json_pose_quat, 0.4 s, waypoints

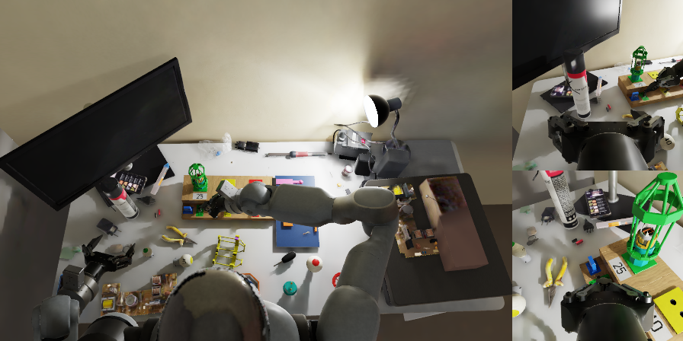R 461 118 50, 22 64 -74, 90 -42 -9, 0. L 308 342 193, 81 -20 -56, -26 -97 -3, 102. Camera -20 -39 1305, 44 -3 -90, -2 -100 2
{"right": {"position": [0.461, 0.118, 0.050], "rotation": [0.230, -0.795, -0.488, -0.277], "gripper": 0.000}, "left": {"position": [0.308, 0.342, 0.193], "rotation": [0.050, 0.874, -0.121, 0.468], "gripper": 0.102}}

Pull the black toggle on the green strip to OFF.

{"right": {"position": [0.448, 0.120, 0.051], "rotation": [0.233, -0.794, -0.490, -0.275]}}
